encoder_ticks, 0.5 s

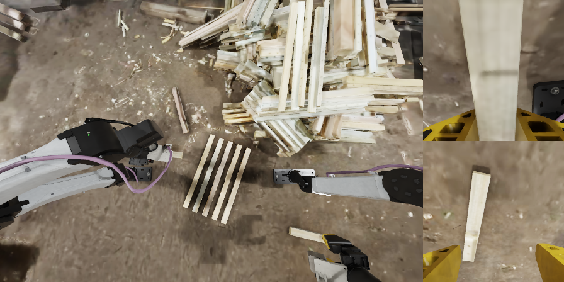R joints 172 80 73 -84 -5 79, -217 -385 162, 2 -9 -100, 100 5 2, 61. L joints -58 73 58 -78 0 37, 100 244 122, -3 4 -100, -100 8 3, 25. Camera 72 1 606, 16 1 -99, 1 -100 -1
4000,2962,2873,1088,1990,2944,61,1391,2884,2712,1164,2047,2471,25

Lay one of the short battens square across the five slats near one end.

4062,3013,2821,1221,1969,3172,62,1150,2983,2802,1162,2052,2267,11
